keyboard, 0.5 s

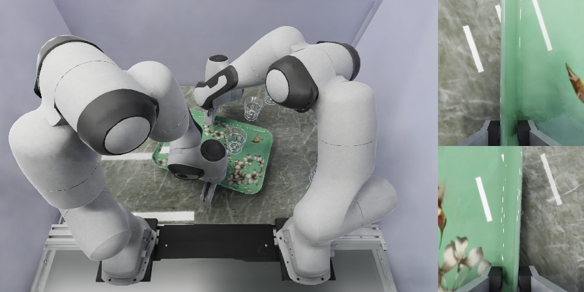R -7 863 672, -6 99 -16, 25 17 95, 14. L -4 864 359, 0 100 8, 29 -8 96, 16. Camera 935, 2 86 51, 100 -2 0

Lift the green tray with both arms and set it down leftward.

R> f20 s1 x14 L> f19 x16
